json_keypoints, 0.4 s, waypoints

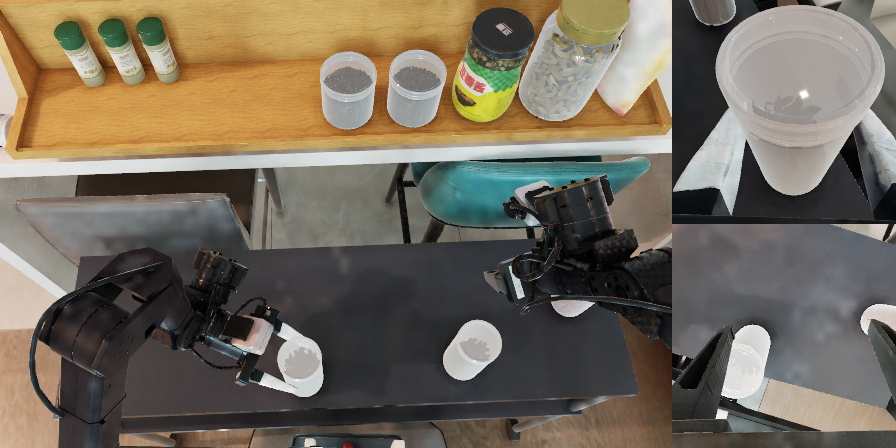R 295 -221 79, 43 17 -89, 36 -93 0, 89. L 188 76 -61, -31 -90 -31, -94 33 -2, 61. Camera 6 15 776, 45 1 -89, 2 -100 -1
{"right": {"points": [243.4, -241.5, 185.1, 275.4, -170.6, 78.8, 314.7, -271.9, 78.6]}, "left": {"points": [225.1, 184.2, -23.4, 150.3, 89.6, -61.6, 226.3, 63.0, -59.8]}}

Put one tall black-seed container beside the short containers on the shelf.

{"right": {"points": [243.1, -241.6, 185.1, 275.4, -170.9, 78.9, 314.4, -271.4, 78.6]}, "left": {"points": [225.9, 186.6, 13.9, 174.2, 83.4, -24.3, 212.2, 72.1, -24.9]}}
